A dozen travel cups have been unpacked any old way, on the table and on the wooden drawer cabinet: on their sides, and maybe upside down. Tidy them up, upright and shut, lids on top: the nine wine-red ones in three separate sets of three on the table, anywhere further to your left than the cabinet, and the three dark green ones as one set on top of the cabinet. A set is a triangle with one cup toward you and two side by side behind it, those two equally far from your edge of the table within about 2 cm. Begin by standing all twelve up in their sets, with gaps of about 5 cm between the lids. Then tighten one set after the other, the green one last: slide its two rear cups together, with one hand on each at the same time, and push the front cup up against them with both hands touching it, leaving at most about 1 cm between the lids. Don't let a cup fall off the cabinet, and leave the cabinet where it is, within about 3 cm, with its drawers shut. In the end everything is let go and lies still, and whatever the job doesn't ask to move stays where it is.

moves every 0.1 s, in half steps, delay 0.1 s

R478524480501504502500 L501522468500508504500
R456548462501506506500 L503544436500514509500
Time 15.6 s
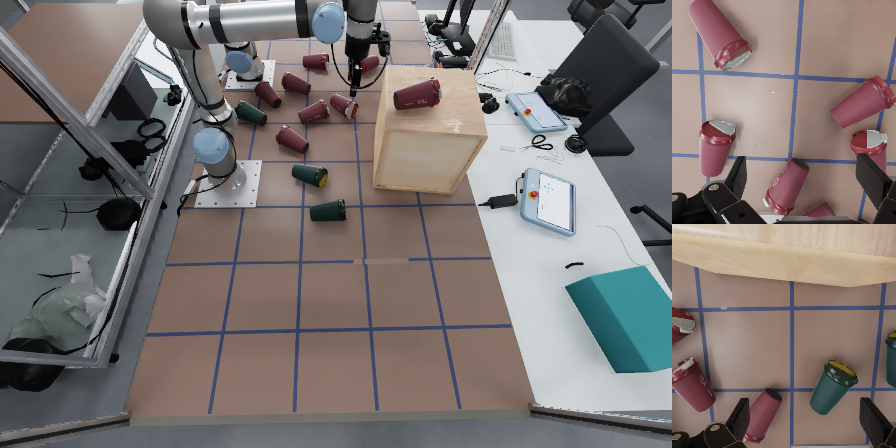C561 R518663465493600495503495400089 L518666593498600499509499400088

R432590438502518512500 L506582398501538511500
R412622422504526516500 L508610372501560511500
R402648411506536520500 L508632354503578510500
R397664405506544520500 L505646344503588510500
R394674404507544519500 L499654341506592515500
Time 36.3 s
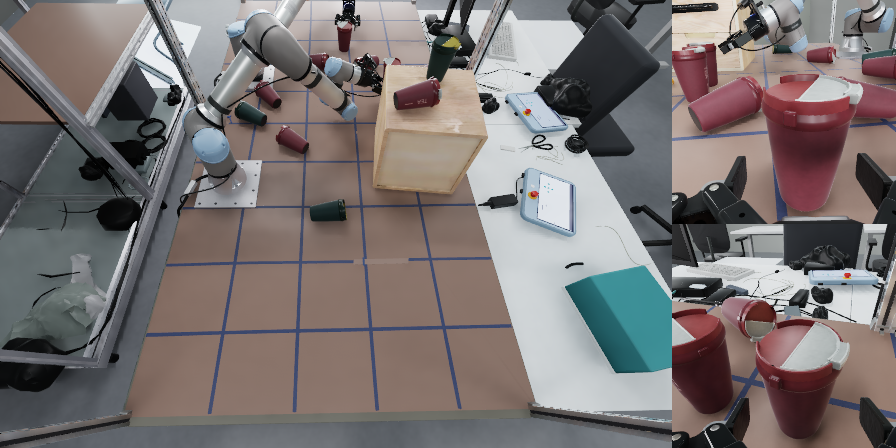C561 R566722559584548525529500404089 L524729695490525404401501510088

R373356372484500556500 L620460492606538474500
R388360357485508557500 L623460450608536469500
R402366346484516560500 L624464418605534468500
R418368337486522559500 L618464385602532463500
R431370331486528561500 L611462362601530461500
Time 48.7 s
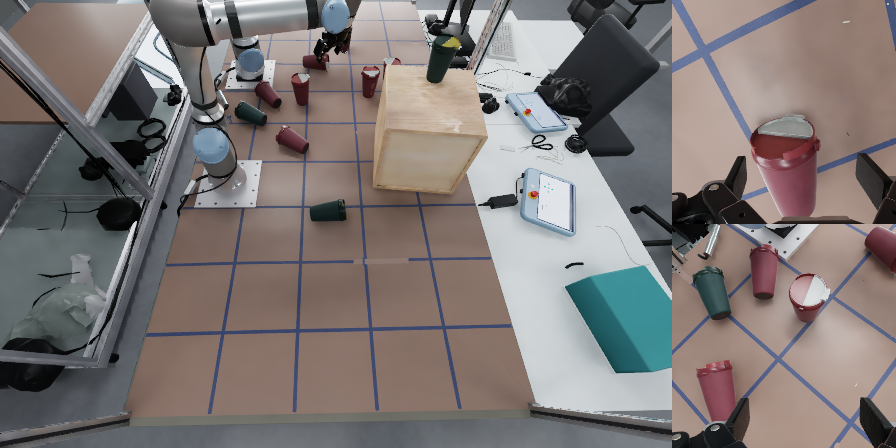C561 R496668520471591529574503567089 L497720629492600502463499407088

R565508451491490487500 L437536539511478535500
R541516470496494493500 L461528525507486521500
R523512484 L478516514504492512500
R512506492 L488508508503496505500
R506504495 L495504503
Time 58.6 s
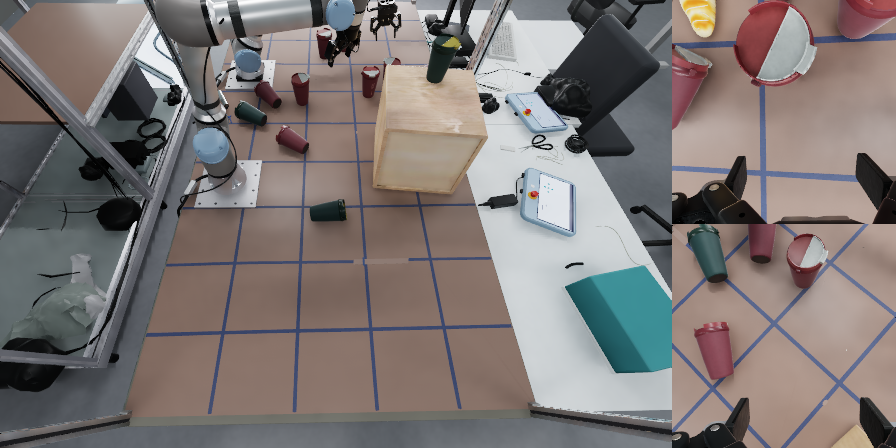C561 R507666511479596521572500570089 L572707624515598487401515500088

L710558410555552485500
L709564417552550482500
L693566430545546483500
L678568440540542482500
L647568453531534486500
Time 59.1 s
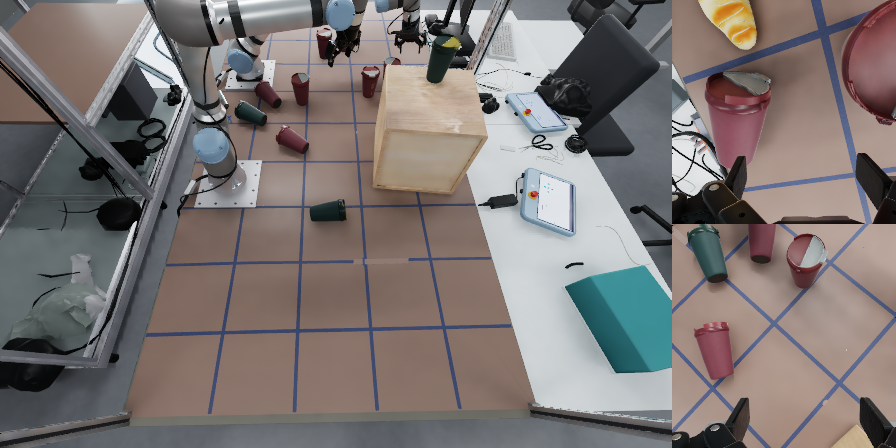C561 R507666511479596521572500570089 L604716611522597510407518531088

L622568466525528487500
L584552479516518492500
L552536487511510494500
L529520494505506497500
L514510497
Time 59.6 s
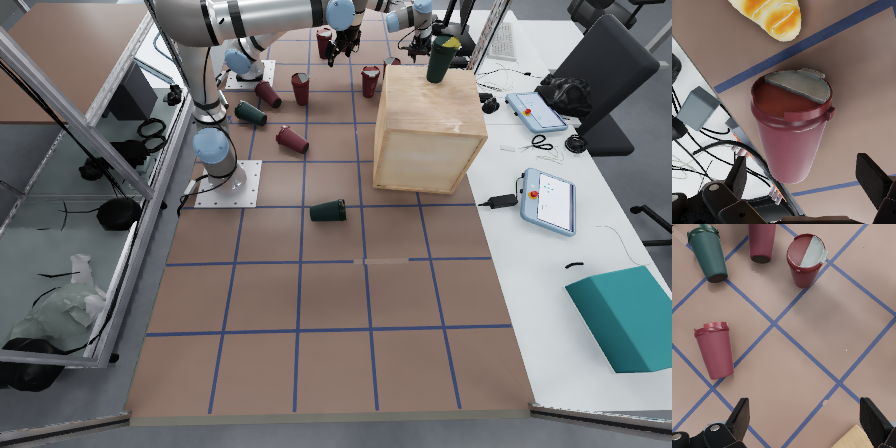C561 R507666511479596521572500570089 L621724606530594518413519545088

L506504499
hold
hold
hold
hold
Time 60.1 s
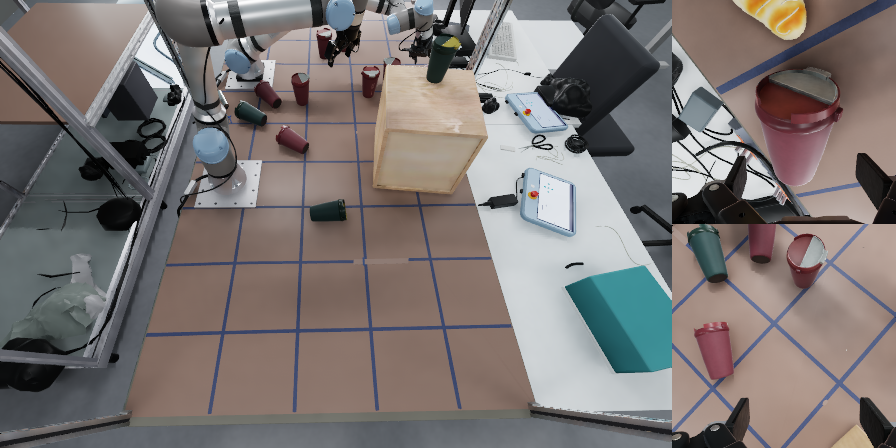C561 R507666511479596521572500570089 L622725606530593519413519546088

L505522504
L510544511
L517568516
L524584521
L527588522
L526586520
L523572518
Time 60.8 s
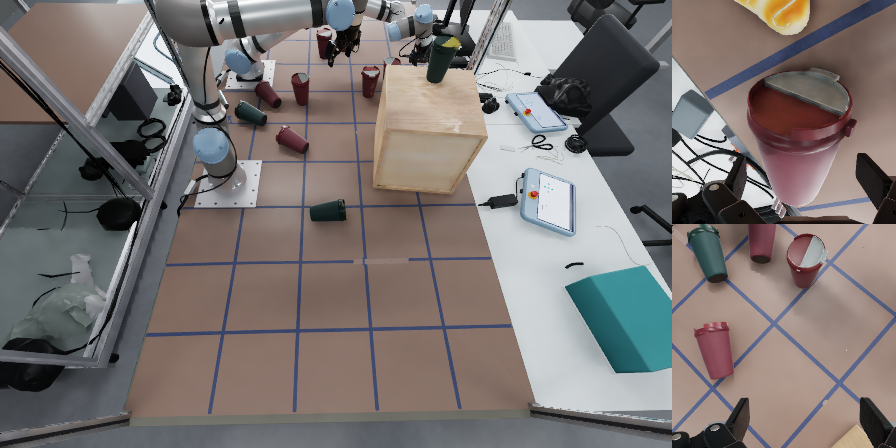C561 R507666511479596521572500570089 L625735608530593519413519546088

L519560515
L514542511
L508526507
L505512504500500500460
L501504502500500500460
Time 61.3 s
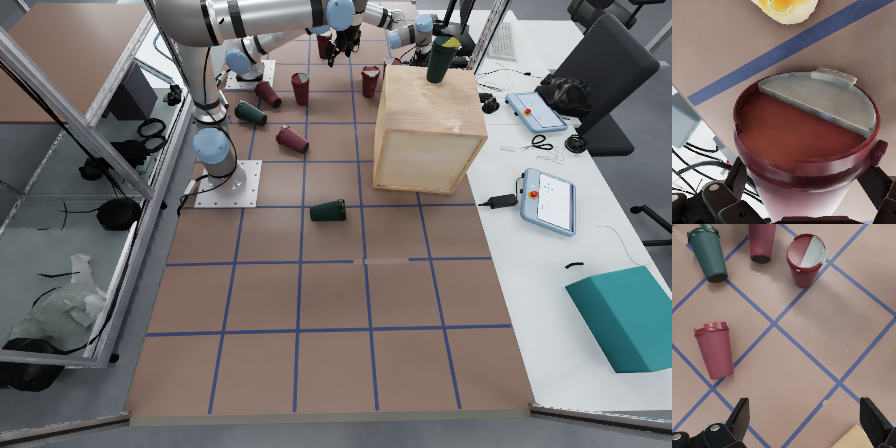C561 R507666511479596521572500570089 L627743609530593519413519546088

L501500502500500500460
hold
L498500501500500500460
L498500501500500500460
L485470510495506503460
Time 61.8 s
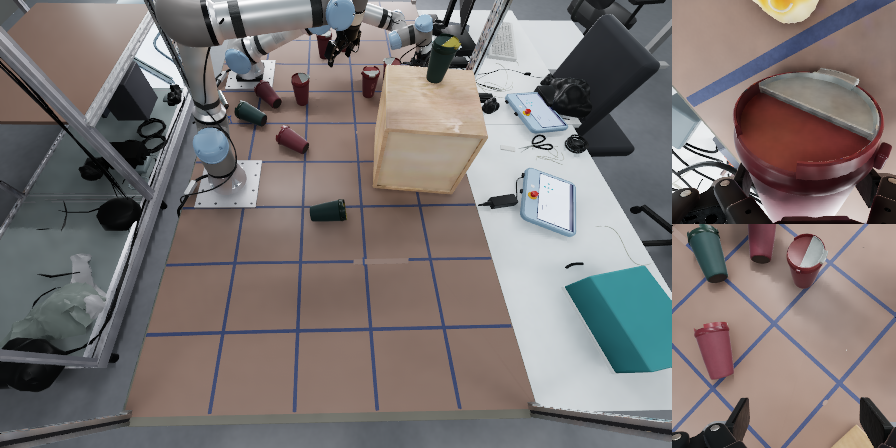C561 R507666511479596521572500570089 L627744609530593519413519546079

L473442518489514506490
L438414541479532515490
L409394558468548525490
L377394575462560535490
L354400584457568543490
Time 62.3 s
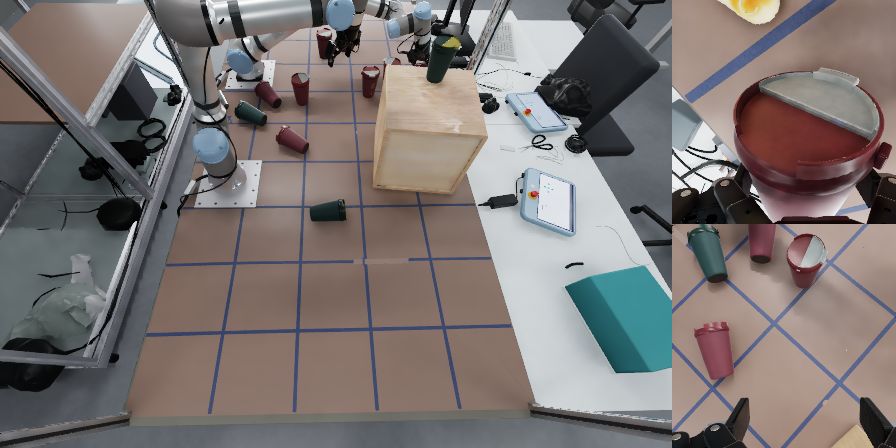C561 R507666511479596521572500570089 L621736614526596509418517555079

L335418590456570550490
L320434591458570553490
L308452590461568556490
L301464589464566557490
L293472587469564559490
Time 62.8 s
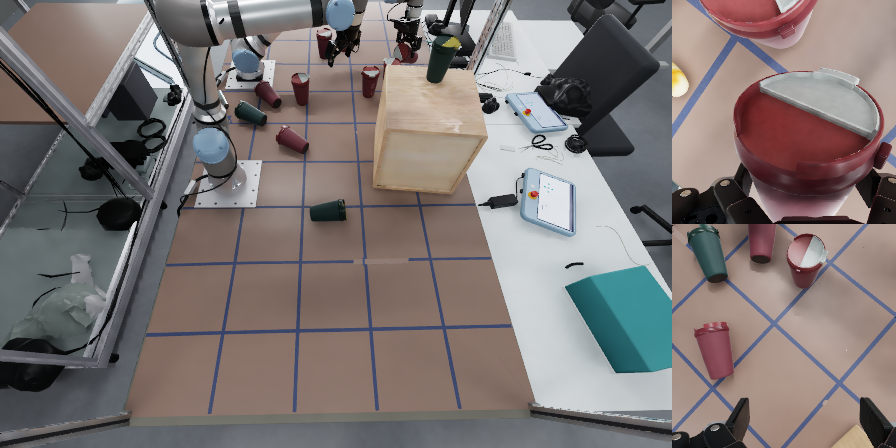C561 R507666511479596521572500570089 L597725627498599483438512578079

L287476585475562560490
L281474582480560562490
L279472578483558563490
L278474572486556568490
L276480564487554574490
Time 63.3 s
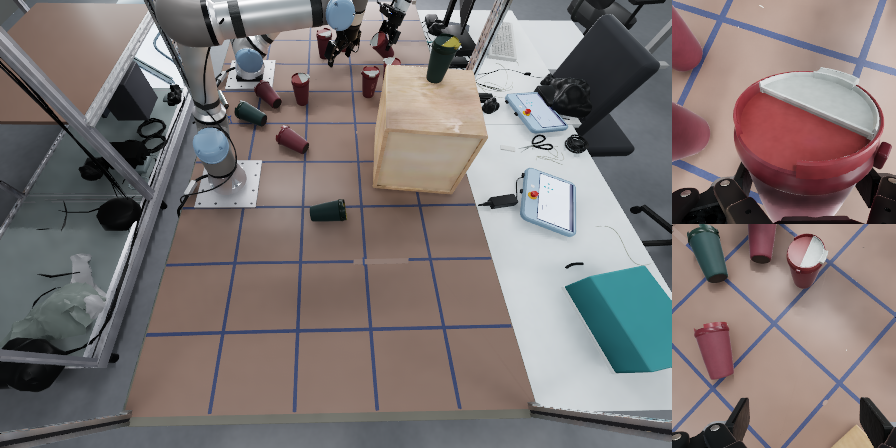C561 R507666511479596521572500570089 L565723640461590478463507593079

L282490554488550581490
L292498547489546584490
L312512536493538582490
L331522531494534580490
L365534522495526565490
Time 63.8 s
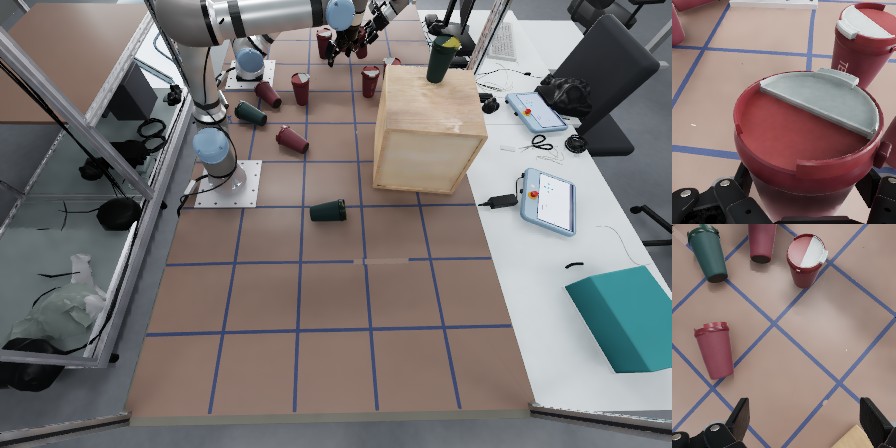C561 R507666511479596521572500570089 L533722648425565488486501599079

L393544515498522553490
L430536509499514537490
L457526504500508522490
L476516501500504513490
L487508500499502507490
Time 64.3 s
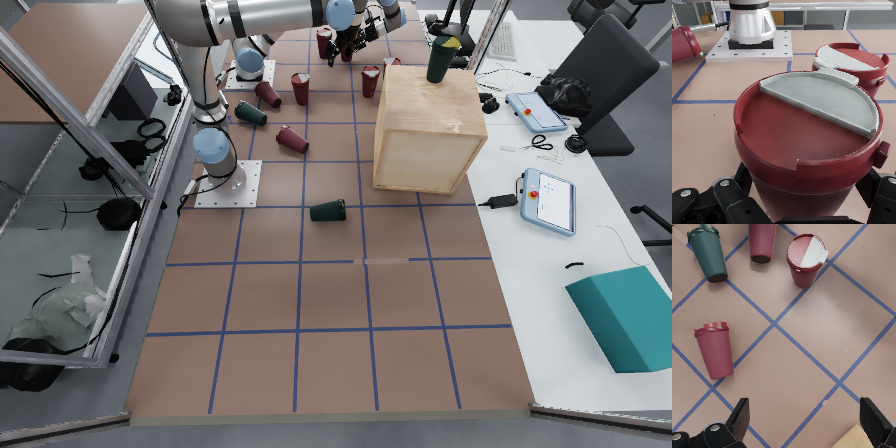C561 R507666511479596521572500570089 L519727650410544496495500600079

L493504499
L496502500
hold
hold
hold
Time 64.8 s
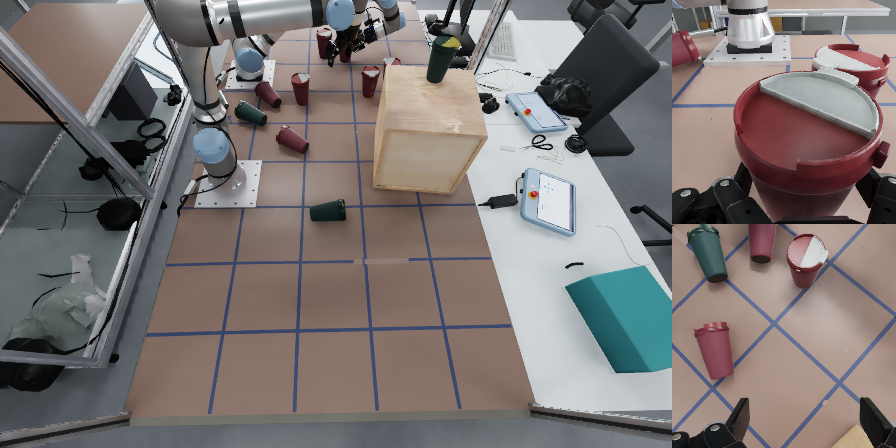C561 R507666511479596521572500570089 L517728650409541496496501600079

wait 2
L502508499
L502516499
L502522499502502499490
L502526499
L500522500
L500518500
L500512500500502500514
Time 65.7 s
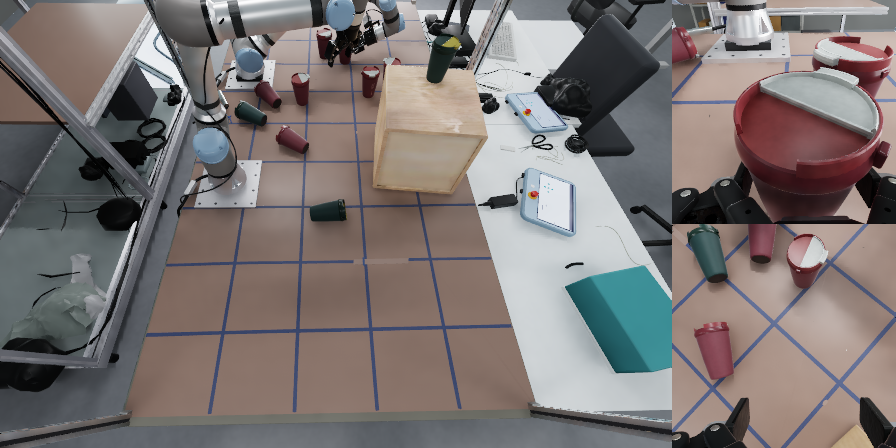C561 R507666511479596521572500570089 L517731650409541497497500600079

L501508502500500500510
L503506501500500500510
L503504501499500498510
L534486500499500498510
L566470502
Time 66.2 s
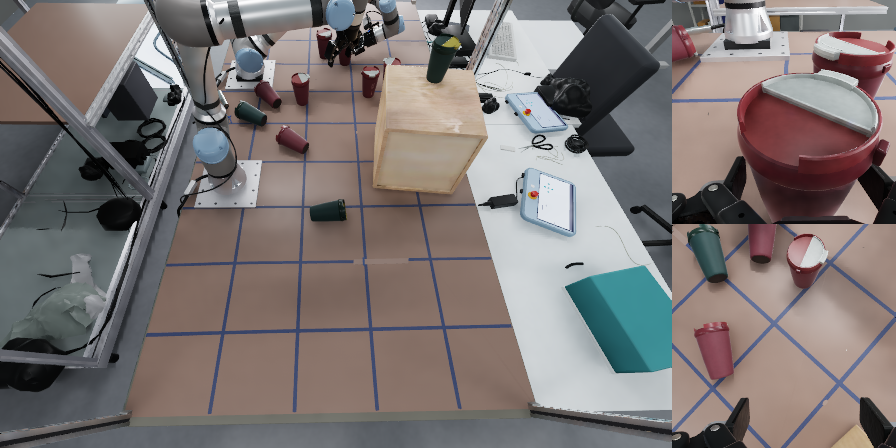C561 R507666511479596521572500570089 L517732650409541498498500600089

L595446483499498494500
L611428463502498490500
L594412416501494477500
L569404372502492465500
L527408335502494456500
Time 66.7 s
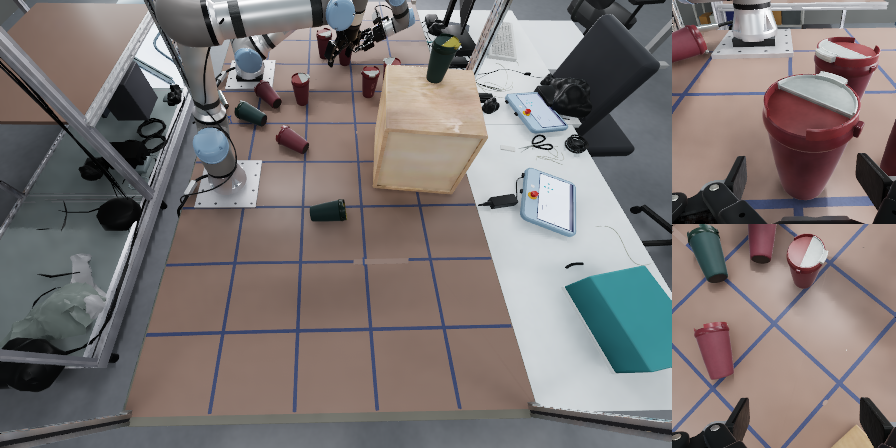C561 R507666511479596521572500570089 L530724646411545497497501600088

L495412311502494447500
L463428298502500443500
L440444292503504440500
L419464292502512438500
L406478292499518437500
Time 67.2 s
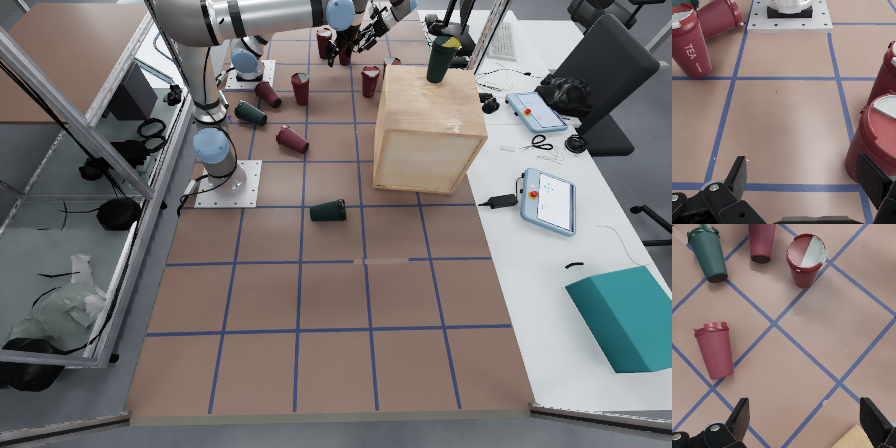C561 R507666511479596521572500570089 L531713622424565496495500600088

L392494295499524437500
L382504298497528438500
L373510302496530439500
L368512305494532440500
L362508308492530441500
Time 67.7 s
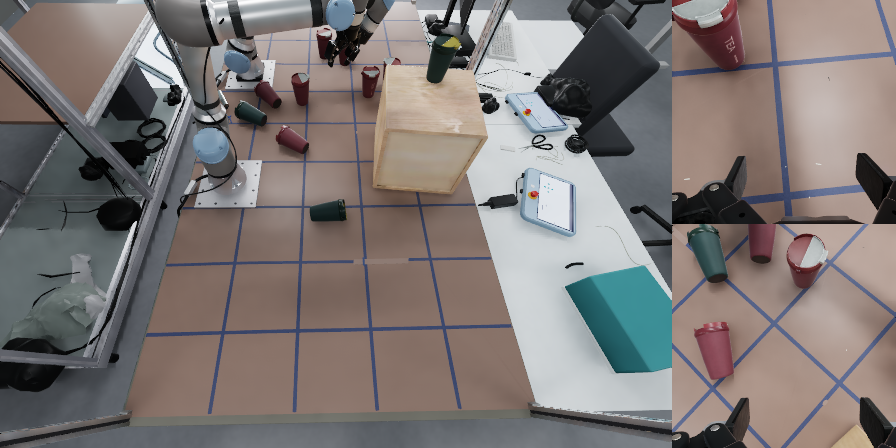C561 R507666511479596521572500570089 L514711588451587504508500600088

L361504309490530442500
L359498310489526445500
L357492310489524447500
L357490310487522448500
L357490310486522451500
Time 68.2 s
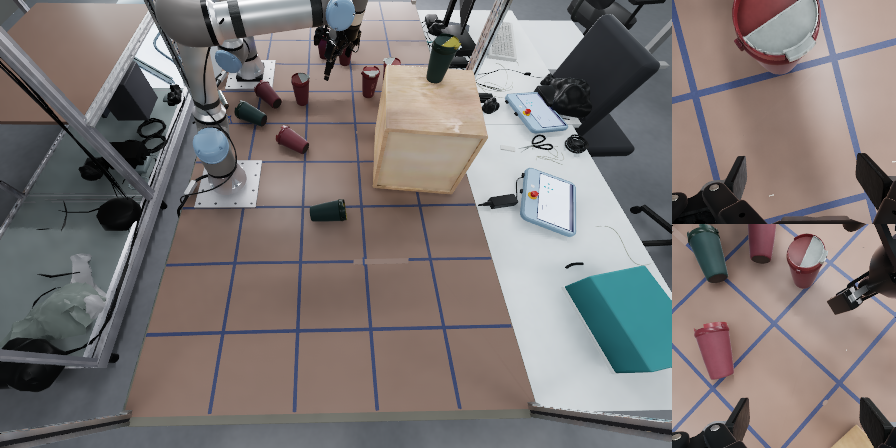C561 R507666511479596521572500570089 L494712559479598505523500597088

L359494310485522454500
L360496307483522455500
L363506305482524457500
L367514303482526457500
L374526304483528462500
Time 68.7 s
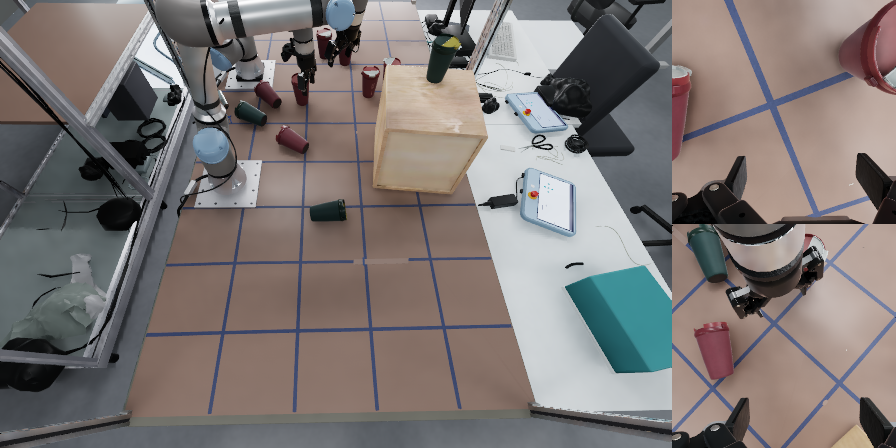C561 R507666511479596521572500570089 L474712530504600499534500594088

L379536306483530464500
L394548321483528468500
L406556335485528472500
L428562364489522479500
L447566388490518485500
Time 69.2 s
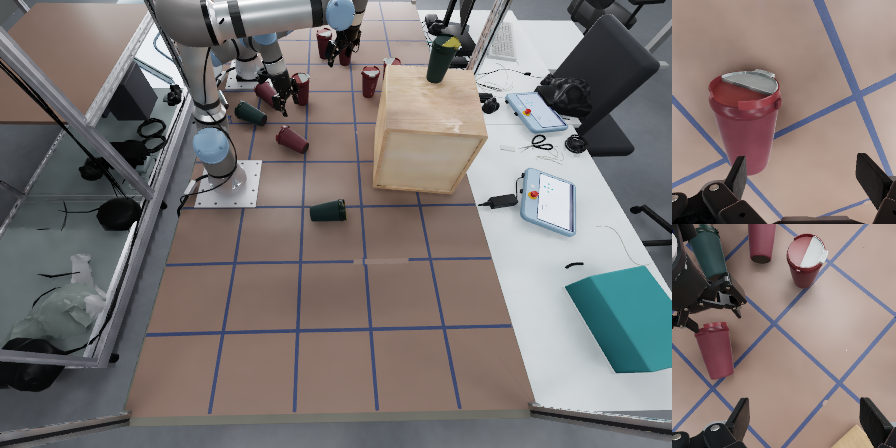C561 R507666511479596521572500570089 L457717502521597488548500588088

L466552425494512489500
L480536452496508493500
L491520473498504496500
L497508486
L499502494
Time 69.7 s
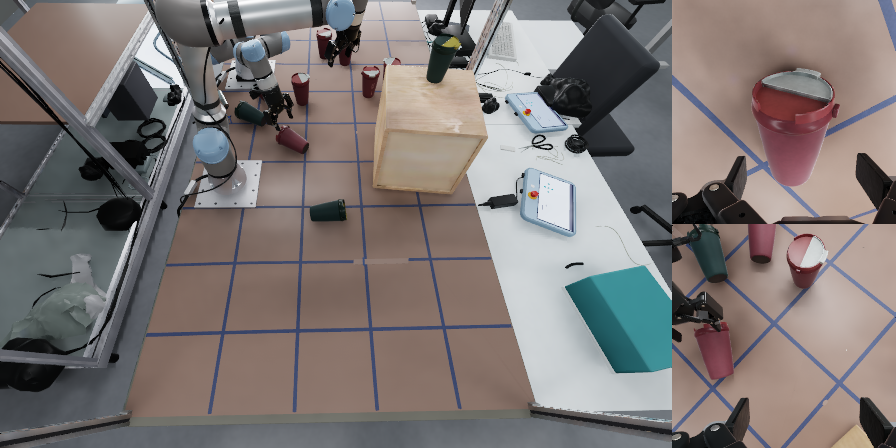C561 R507666511479596521572500570089 L452725491525595484554500584088

L500500496
hold
hold
hold
hold
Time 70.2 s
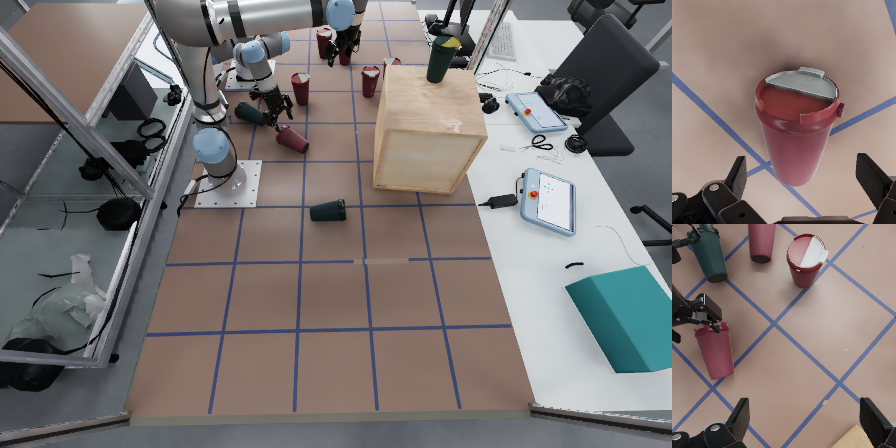C561 R507666511479596521572500570089 L452725490526595484554500584088

hold
L508522498
L513544495
L522570491
L526588489
L526594489
L524590490
L520578490
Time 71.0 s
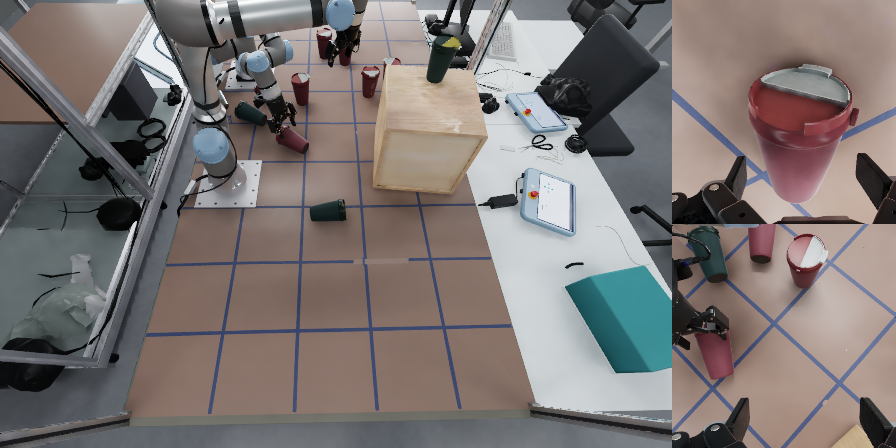C561 R507666511479596521572500570089 L455734488526595484554500584088

L516566492
L511546494
L505530497
L504514498498500501460
L501506502498500501460
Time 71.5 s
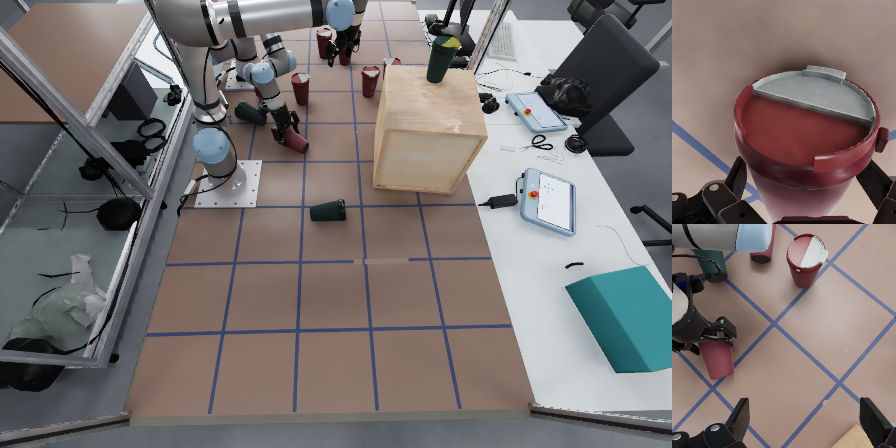C561 R507666511479596521572500570089 L457743487526595484554500584088

L501502502498500501460
hold
L499502503500500500460
L499502503500500500460
L499502503500500500460
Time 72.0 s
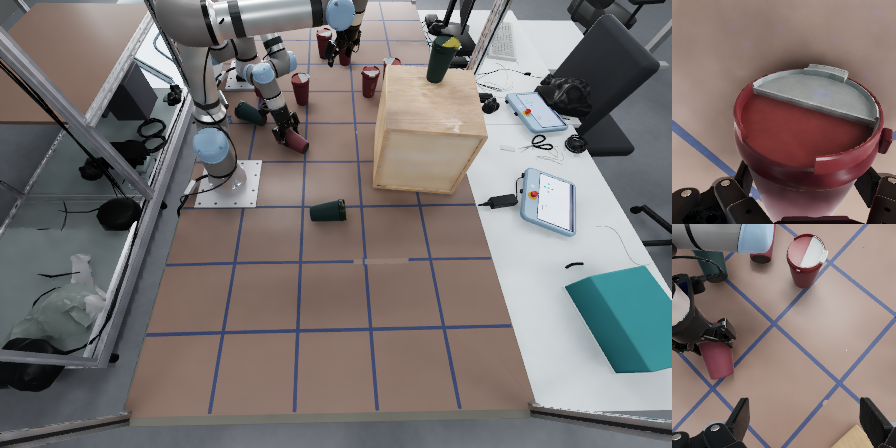C561 R507666511479596521572500570089 L458743487526595483554501584079

hold
hold
hold
L497460508501498502490
L498418514503496501490
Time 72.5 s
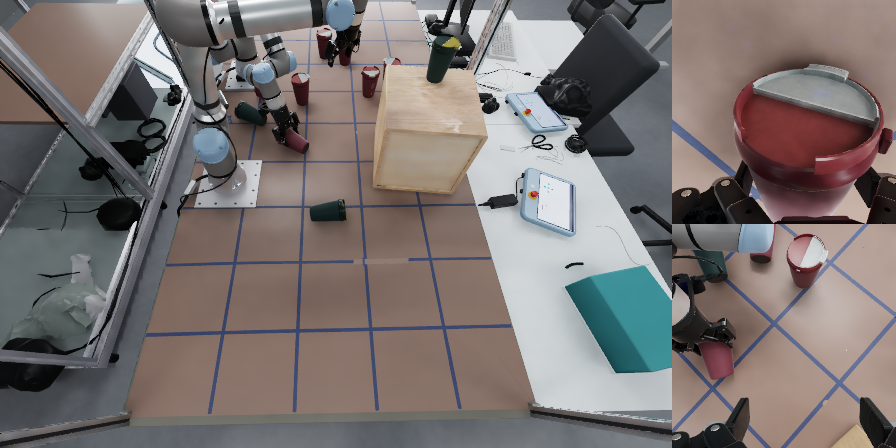C561 R507666511479596521572500570089 L457743487526595483554501584079

L501370546503482505490
L507336575505470509490
L515338621508454516490
L521350658510440524490
L534382687512432537490
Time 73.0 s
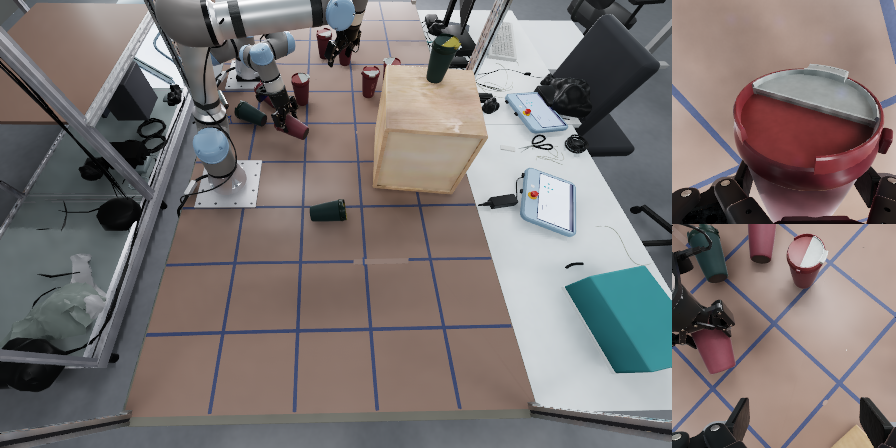C561 R507666511479596521572500570089 L458726495524596488544500590079

L544410702513428547490
L561436705510426558490
L575454702508426568490
L592460691502424573490
L604462680496424579490
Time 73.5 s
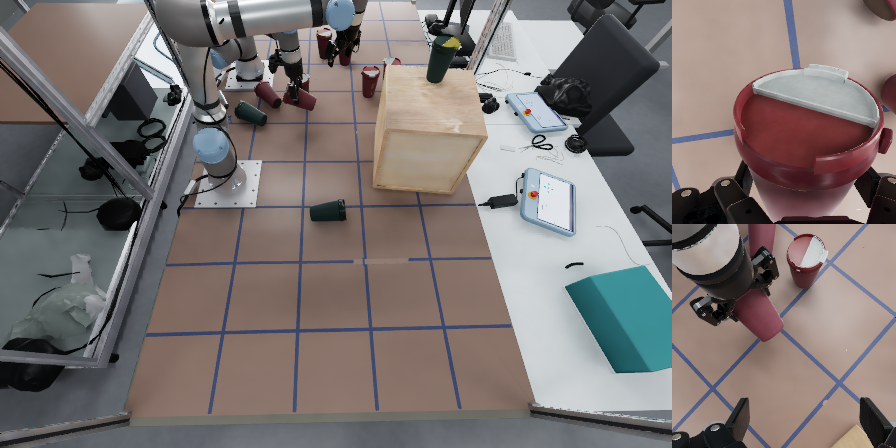C561 R507666511479596521572500570089 L466713525501600499509501600079

L611462668489424582490
L615464661483424585490
L605482660474430590490
L594500661468436591490
L570532662463448594490
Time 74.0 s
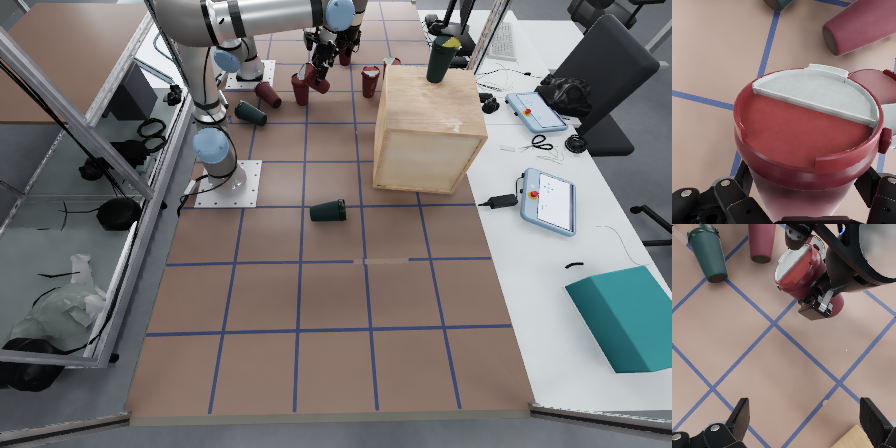C561 R507666511479596521572500570089 L482709550461591487470501595079

L550558661456458593490
L530580649456468586490
L513592635456476577490
L506594607464484561490
L500592583472490546490
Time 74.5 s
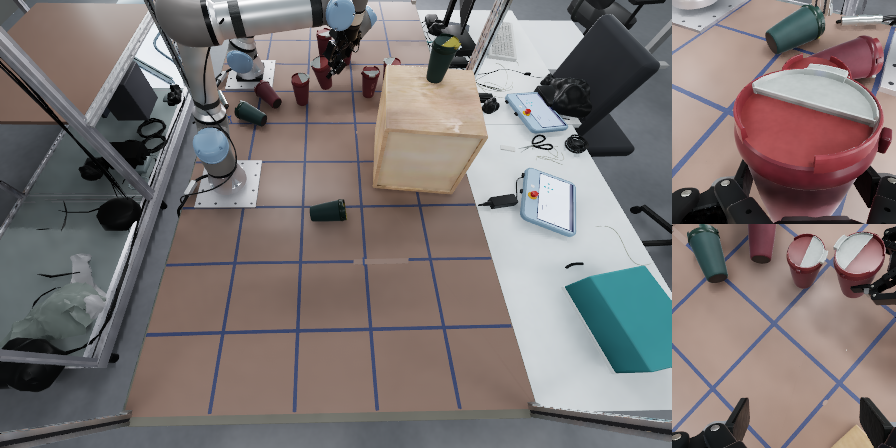C561 R507666511479596521572500570089 L489718573430560460450500587079

L499568555482494530490
L499546532489496517490
L498526519494498510490
L500512509496500505490
L500506504
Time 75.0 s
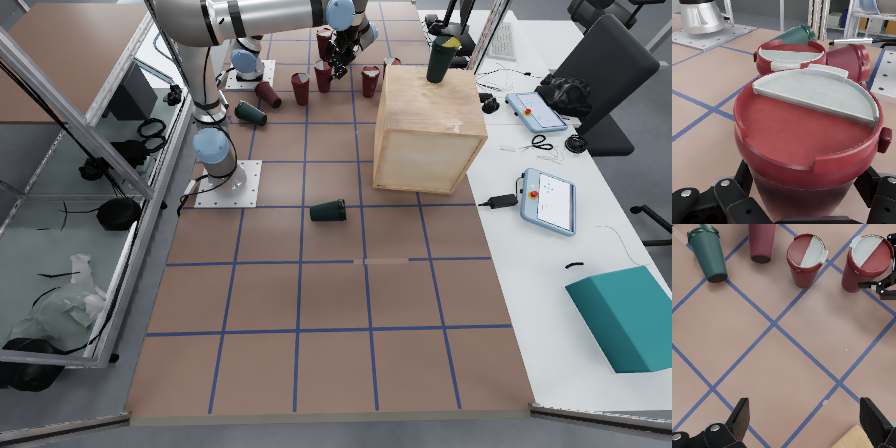C561 R507666511479596521572500570089 L489728581424544452447500585079

hold
hold
hold
hold
hold
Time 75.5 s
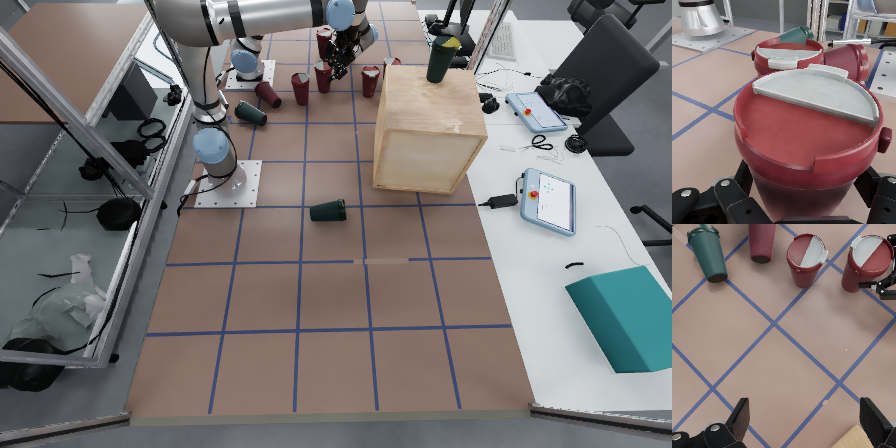C561 R507666511479596521572500570089 L489728582423543452447501585079

hold
L500508500
L500516500
L500522500
L499526498501502502490
L497524499
L497520499
L499514498500502500514
L499510498500500500510
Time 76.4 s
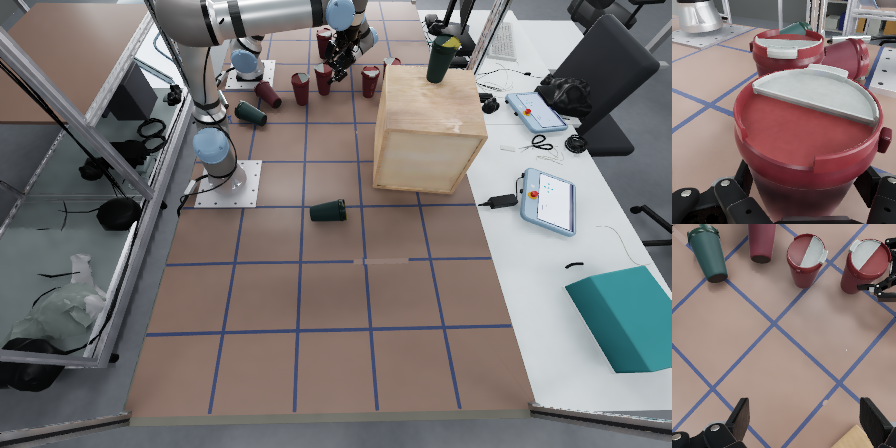C561 R507666511479596521572500570089 L489732582423542452448500585079

L500506500500500500510
L500502500500500500510
L526488516500500500510
L552472532
L572460544
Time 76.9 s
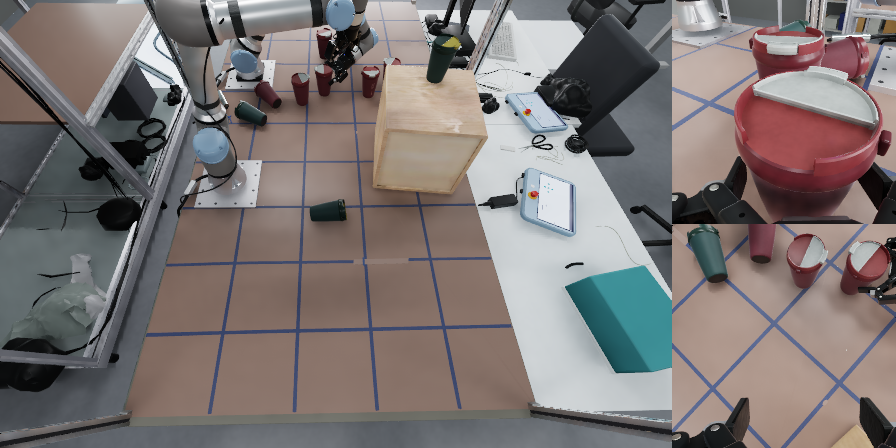C561 R507666511479596521572500570089 L490732582423542453448500585088

L582454550
L563464539
L543474527
L524486517
L514492509
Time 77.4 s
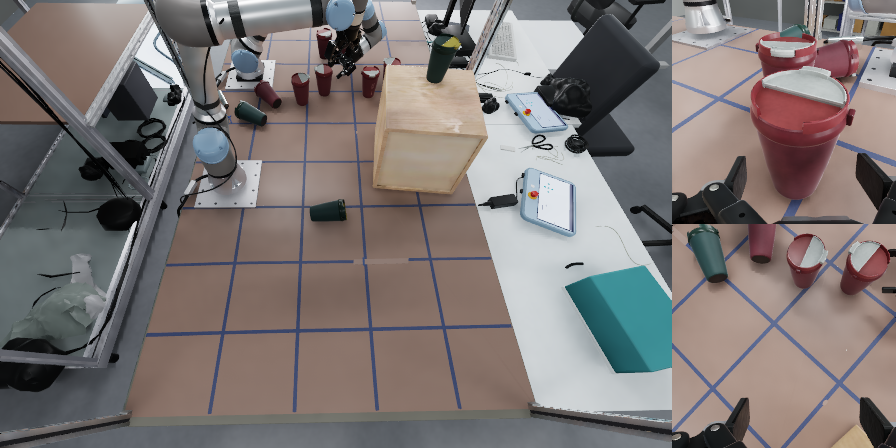C561 R507666511479596521572500570089 L500727588423542453448501585088

L507496505
L504498503
hold
hold
hold
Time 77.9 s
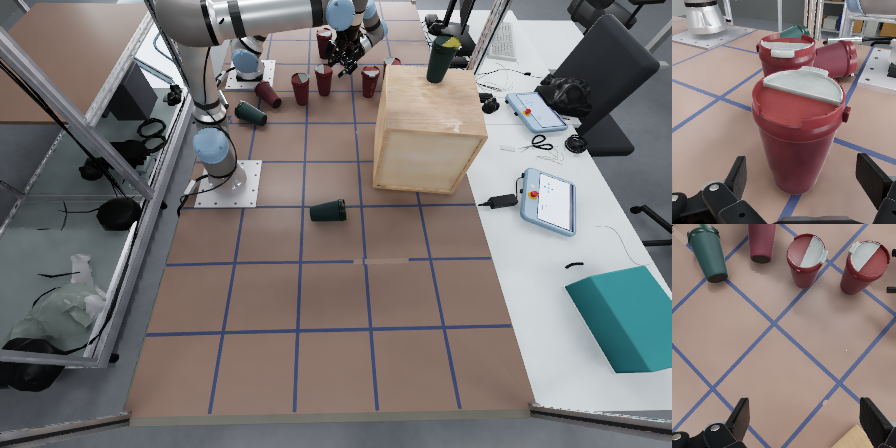C561 R507666511479596521572500569089 L501726589423542453448500585088

hold
R500506462496508497500 L497470499506504490500
R503512422493518495500 L495440498510508481500
R505526374486542489500 L506388503521516462500
R507540339478562484500 L520344508529524447500
R508554320471578483500 L522312511532534432500
R511564312467590483500 L520294512533542424500
R508572311465598484500 L478304500527552425500
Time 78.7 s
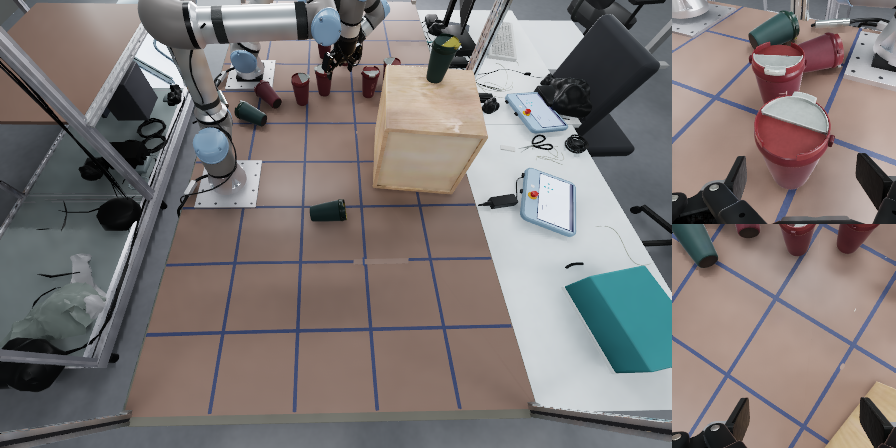C561 R508670493489598516586501551089 L502709590429562465456501590088

R508576311465602489500 L435320488521560433500
R504582311469604491500 L378366468514566448500
R501588310473606496500 L331408452509572461500
R493590308477606499500 L303460437504578469500
R488592306482604500500 L289498427501584472500
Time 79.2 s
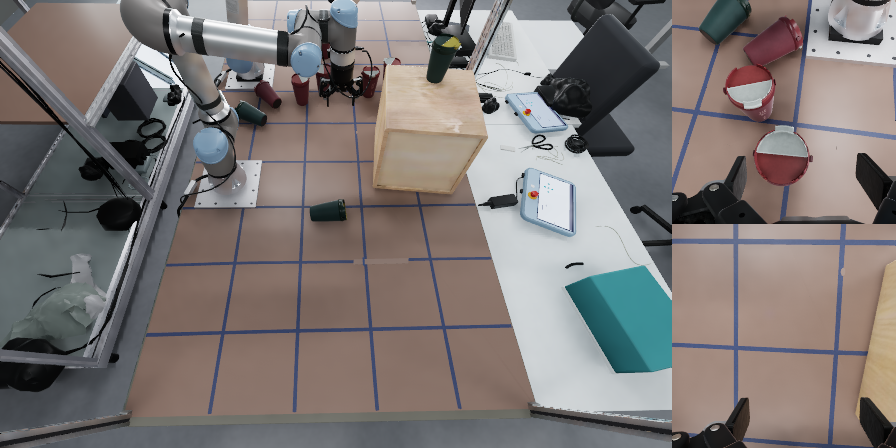C561 R509682465499600502600501501089 L491685587447584492487501599088

R481588303481604503500 L292544420498588474500
R478584300480604506500 L299578417495590473500
R478580300479604511500 L308608417494588476500
R477576303476604515500 L315628416493586479500
R480580308478604518500 L321644419494582483500
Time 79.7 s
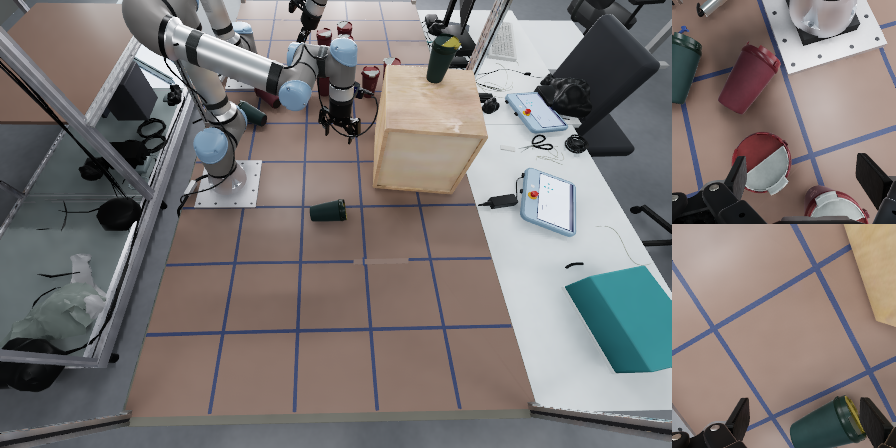C561 R508694438496600494589500454089 L464690577458590511527501596088

R482584313477606521500 L325652422493578486500
R489590326482606523500 L338650431493570490500
R496596335484606522500 L350644440494562492500
R500598356489600522500 L376628456495550494500
R503602375491592518500 L398614467495540496500
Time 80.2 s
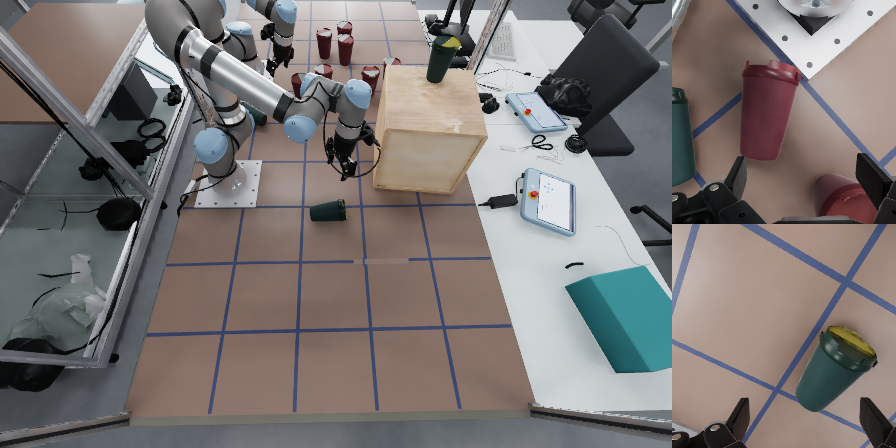C561 R505708408479597490546500411089 L436713564473594522565500576088

R499600402494576514500 L429582480498526496500
R497598425497562511500 L456554489499516498500
R497572450497542508500 L475530495499508498500
R498548470500526504500 L487516497
R498528483499514503500 L493508499
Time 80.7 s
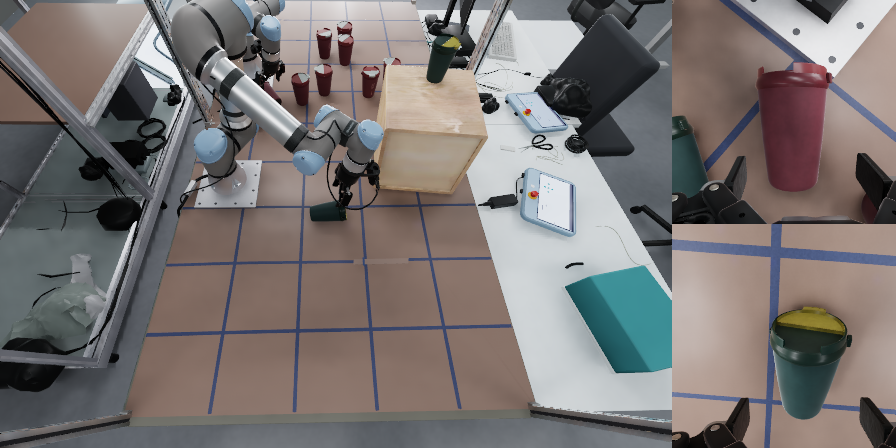C561 R505722394469595497510500401089 L426725560478594524575500566088

R500514491500506500500 L496504500
R500506496
hold
hold
hold
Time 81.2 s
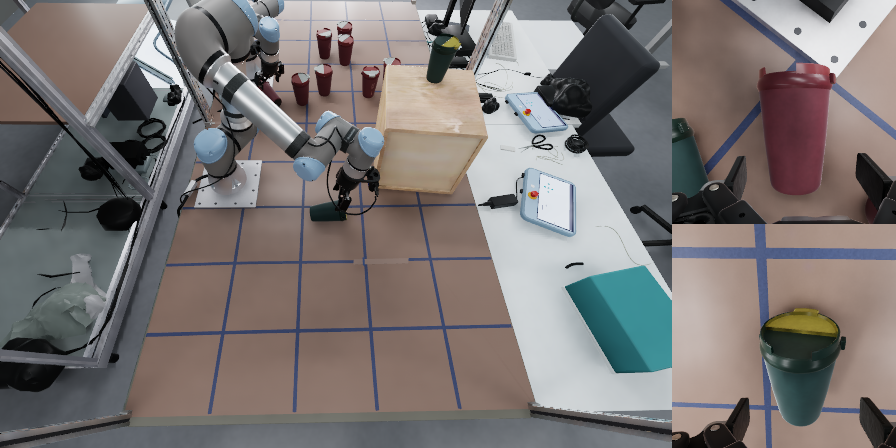C561 R505725392469595498506500400089 L425726560479595524575500566088

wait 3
R494522501 L496522505
R489546501 L492544511
R479570499 L486570516
R474590498 L480588522
R472592499 L481592524
R471590497 L481588524
